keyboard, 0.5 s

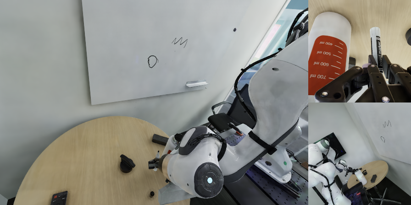R 130 530 322, -12 81 58, -97 2 -24, 16. Camera 655, 12 55 83, 98 -21 0

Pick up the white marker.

> a12 f33 w10 i7 e6 x16
